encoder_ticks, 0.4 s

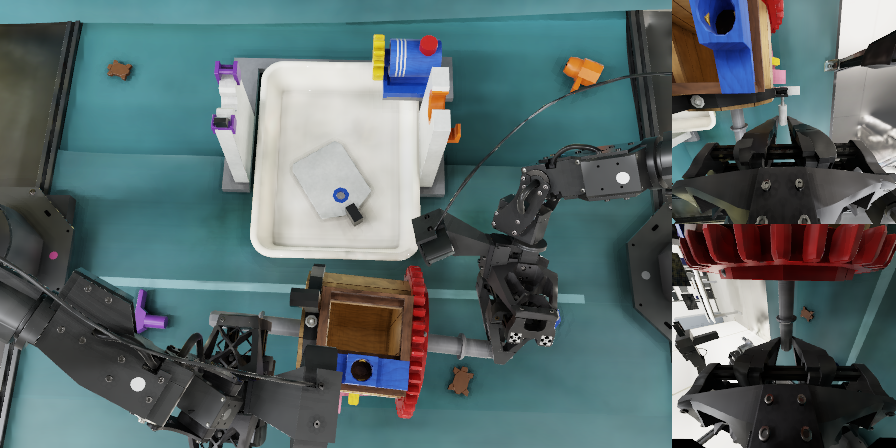R joints -9 1 43 56 62 -41, -103 -173 104, -73 10 -68, 68 -1 -73, 17. L joints -26 7 16 6 54 -26, -166 86 127, -2 -26 -97, -100 8 0, 13. Camera -176 0 785, 30 2 -95, 3 -100 -1
1943,2054,2540,2681,2753,1580,17,1749,2124,2233,2122,2662,1758,13

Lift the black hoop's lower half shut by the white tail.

1943,2054,2540,2680,2753,1580,7,1755,2149,2199,2124,2676,1756,0
